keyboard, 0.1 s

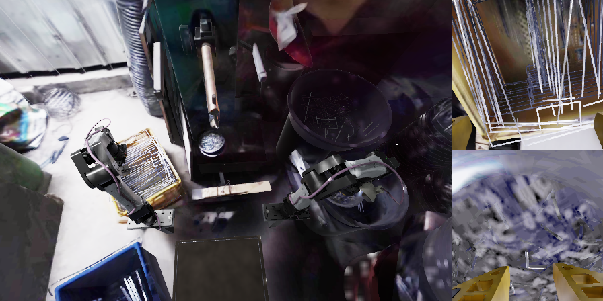R 508 881 294, -1 100 2, -61 1 -79, 34. L -515 958 444, 2 100 -2, -34 2 94, 93. Camera 1355, -1 88 48, 100 1 0

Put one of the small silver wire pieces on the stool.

R> f2
